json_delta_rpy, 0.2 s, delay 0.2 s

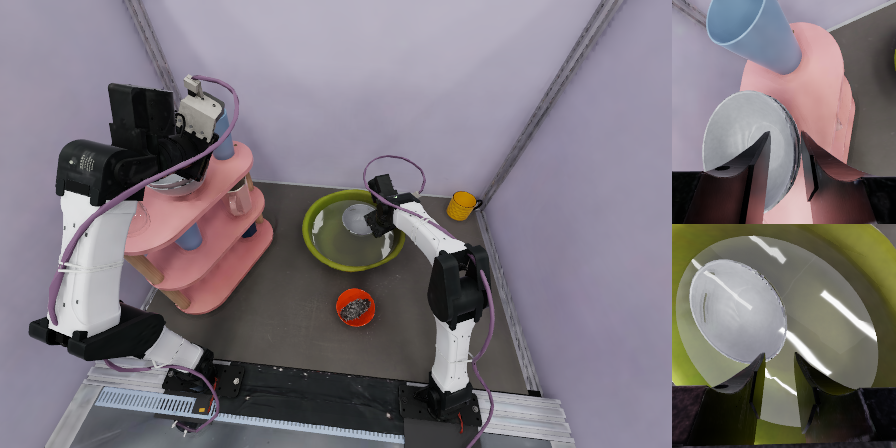R 469 -123 116, 50 -8 -86, -75 -54 -38, 28. L 349 295 454, 88 9 -47, -14 -89 -43, 27. Camera -87 -35 827, 62 4 -79, 9 -100 2

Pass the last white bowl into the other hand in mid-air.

{"left": {"position": {"x": -0.2, "y": 0.4, "z": 1.7}, "rotation": {"roll": 0.1, "pitch": -0.2, "yaw": -0.1}, "grip": 0.34}}
